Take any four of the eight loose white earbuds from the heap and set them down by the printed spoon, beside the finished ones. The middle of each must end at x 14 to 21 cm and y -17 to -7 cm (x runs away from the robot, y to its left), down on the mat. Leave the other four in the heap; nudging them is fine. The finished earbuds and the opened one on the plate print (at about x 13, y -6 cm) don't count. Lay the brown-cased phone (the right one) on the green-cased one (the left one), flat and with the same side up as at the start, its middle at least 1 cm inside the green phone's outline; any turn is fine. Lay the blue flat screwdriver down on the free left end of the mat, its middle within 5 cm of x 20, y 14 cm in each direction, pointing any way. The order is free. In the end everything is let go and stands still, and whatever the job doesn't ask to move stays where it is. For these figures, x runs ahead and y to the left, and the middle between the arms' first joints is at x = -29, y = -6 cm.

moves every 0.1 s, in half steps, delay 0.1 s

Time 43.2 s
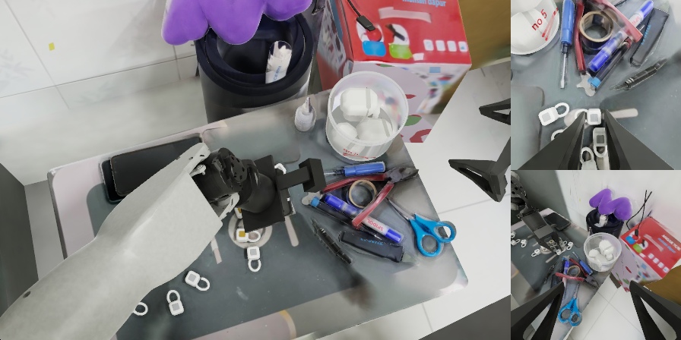C569 R573696339430555546554499584089e657684218 L515741329549587510518501402026e423674240

L517456520503502490488
L533452542506504479488
L522470539505504484494
L530490532502504487500
L533502529499504485500
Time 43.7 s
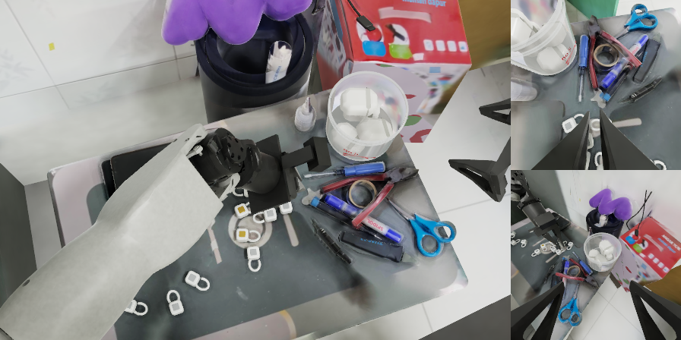C569 R573696339430555546554499584089e657684218 L521733336559580511515502401014e425675243

L532504533501504485500
L530502526502504487500
L523500518501502491500
L516506509
L512510504
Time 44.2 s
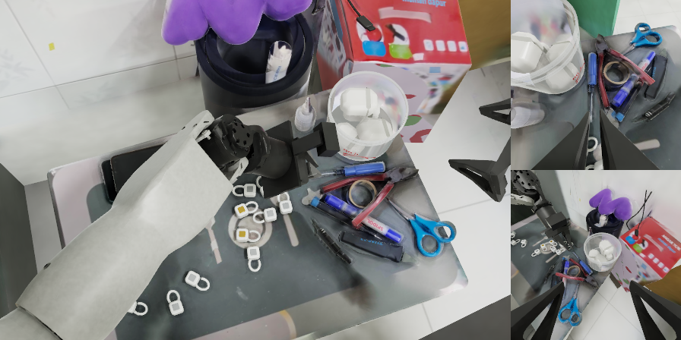C569 R573696339430555546554499584089e657684218 L527734342565575511513502401014e430677247

L510512503
L510512503
L510510503
L510510503
L506508500
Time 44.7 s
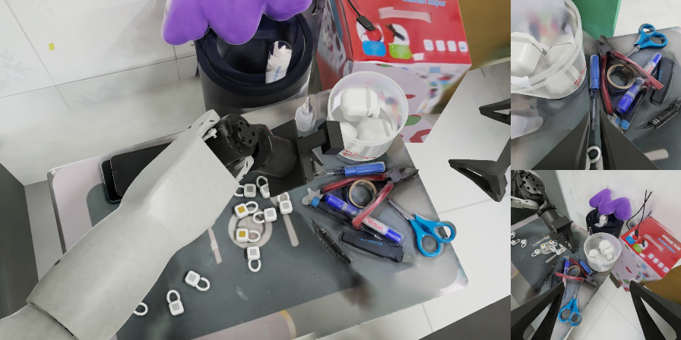C569 R573696339430555546554499584089e657684218 L529737343566574511514502401014e433678248

L504506499e508508497
Le505508496
hold
hold
hold
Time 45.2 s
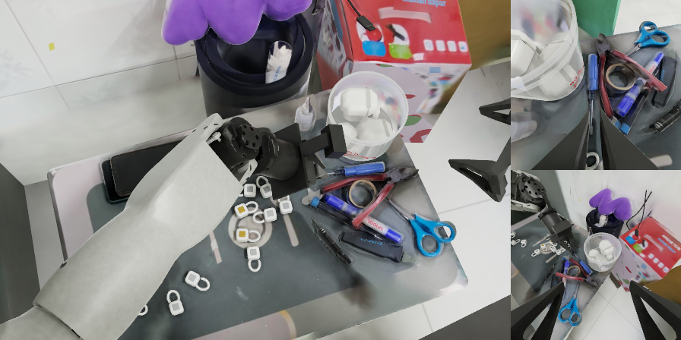C569 R573696339430555546554499584089e657684218 L530738342566575510514502401014e434680248

hold
L504506505500504500500
L507516508500508500500
L506520506
L507518502
L504516499
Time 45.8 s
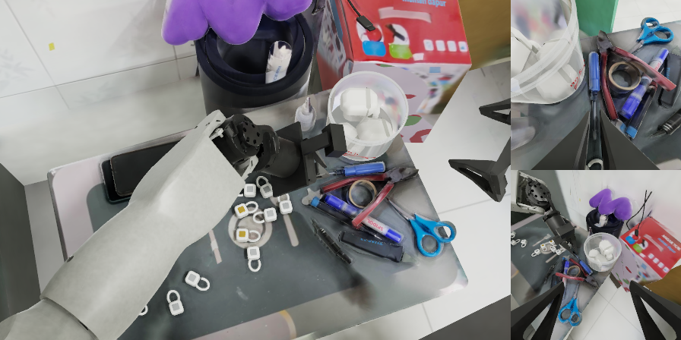C569 R573696339430555546554499584089e657684218 L531741343567574508510502401014e436680249

L499520498
L499516498
L501514497
L503510497500500500486
L503506497500500500486
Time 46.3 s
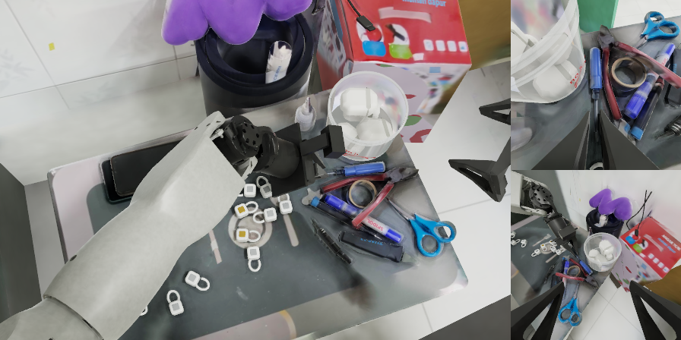C569 R573696339430555546554499584089e657684218 L530743344567574508510502401003e437680250

L503504497
L503504497
L501504497
L501484496
L497464492
L482446489
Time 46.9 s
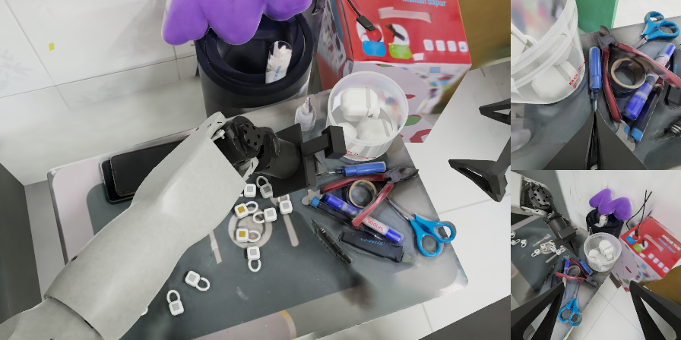C569 R573696339430555546554499584089e657684218 L531742343566574508510502401004e436680249

L465442489
L465460501
L477482508
L494494502
L502494499
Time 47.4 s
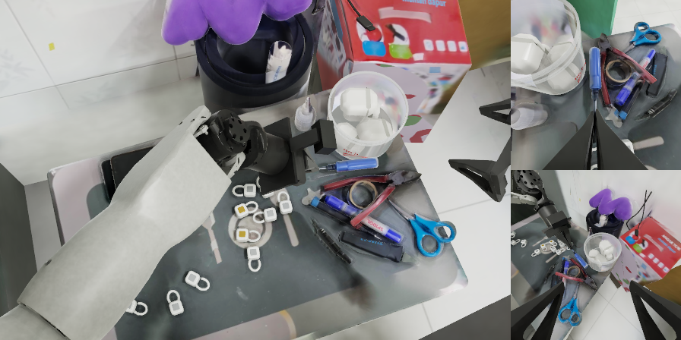C569 R573696339430555546554499584089e657684218 L526734342566575509510503401003e431677247

L502496499
L502496499
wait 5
L480500492
L461500484
L437502477500496500497
L418506477499492503497
